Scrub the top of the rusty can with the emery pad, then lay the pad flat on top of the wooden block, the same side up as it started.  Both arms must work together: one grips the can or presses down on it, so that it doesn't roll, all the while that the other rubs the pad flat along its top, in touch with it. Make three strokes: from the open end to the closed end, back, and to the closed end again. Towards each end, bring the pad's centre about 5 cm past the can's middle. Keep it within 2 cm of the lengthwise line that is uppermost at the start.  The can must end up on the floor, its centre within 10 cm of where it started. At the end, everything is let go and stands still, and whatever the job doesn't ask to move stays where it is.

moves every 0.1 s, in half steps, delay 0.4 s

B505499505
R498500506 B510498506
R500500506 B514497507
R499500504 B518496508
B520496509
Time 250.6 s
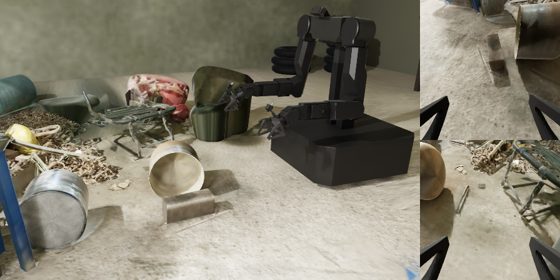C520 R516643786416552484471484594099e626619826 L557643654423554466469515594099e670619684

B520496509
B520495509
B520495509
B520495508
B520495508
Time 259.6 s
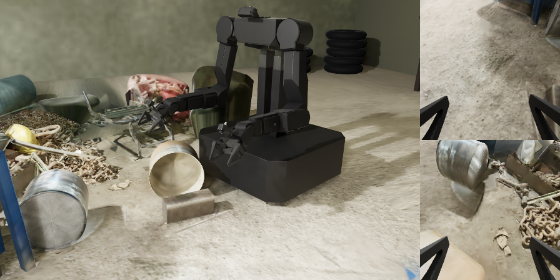C520 R416643686429553453437484576099e503619766 L504643580442554439436515575099e598619651

B511499503
B506500501
hold
hold
hold
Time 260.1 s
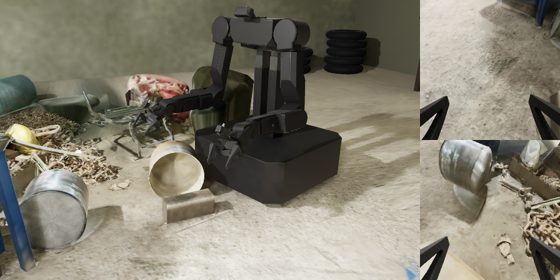C520 R412643679430553452436484575099e497619761 L502643575443554438434515574099e595619648

R499504510504492501483 L499502507500506500461
R498510520507484504483 L497506516501514499461
R490518542513476506491 L497514521501520499474
R495534554519470506500 L504520525500524494495
R498542557522468506500 L506526529501526493500
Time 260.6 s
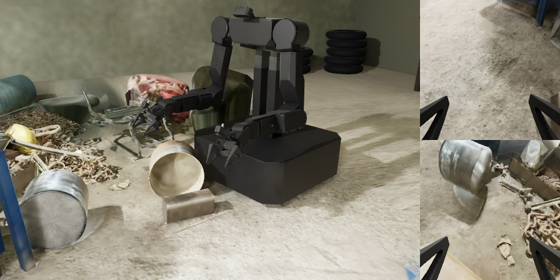C520 R412643678431553451435484574095e496619762 L501643575442554438435515574092e594619647

R500540551522466506500 L505524531501528496500
R500538548520466504500 L503526530501528496500
R497538551520468504500 L507532528501526493500
R497542551520468504500 L508534531504526493500
R499544550522468506500 L508534531504526493500
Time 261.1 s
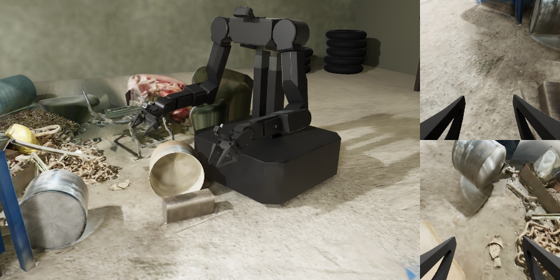C520 R410648687442554439419470551081e487612775 L498644582430554453453515587059e599617644

R494544549522468506500 L509532526502526491500
R493540544520468507500 L506530527502526494500
R485534541520468507500 L503526524501526496500
R485530538519468506500 L501524523502526494500
R485532541519468509500 L497520519500526494500
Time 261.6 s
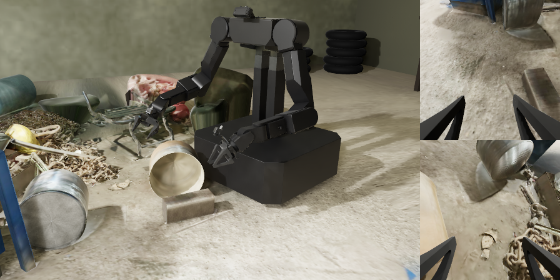C520 R411656696457560433411461523081e477603785 L497649590423556470474514595059e603615639

R488536543519468509500 L497518519500526494500
R491538543519470506500 L498520520500526494500
R487536542520470507500 L500522518501524496500
R487532542520468507500 L501524517500526494500
R487532542519468506500 L501524517500526494500
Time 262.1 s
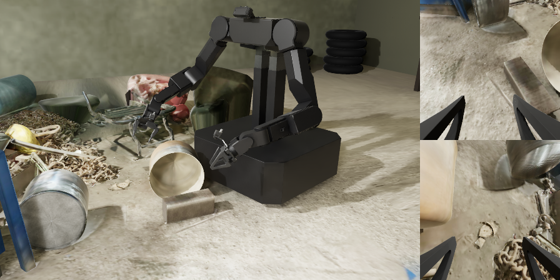C520 R410664705473568432412454489081e467594788 L497654599419558491498513599059e605611632

R486532543520470507500 L502522515500526494500
R484534545519470509500 L501522517500526494500
R487532545517470507500 L501524517498524493500
R485534548520470507500 L501524517500524494500
R486532546520470507500 L503522518500526494500
